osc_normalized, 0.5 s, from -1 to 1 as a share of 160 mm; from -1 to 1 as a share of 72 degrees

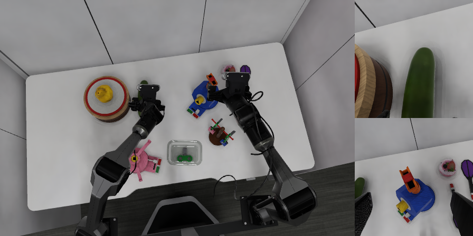R 424 -202 293, 71 9 -70, -6 -98 -19, 89. L 480 86 70, 53 16 -83, -14 -95 -27, 64. Camera 65 2 1257, 27 -3 -96, -13 -99 0

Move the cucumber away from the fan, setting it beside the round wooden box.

[0.000, 0.000, 0.000, 0.000, 0.000, 0.000, -0.80, 0.123, 0.033, -0.192, 0.000, 0.000, 0.000, -0.30]
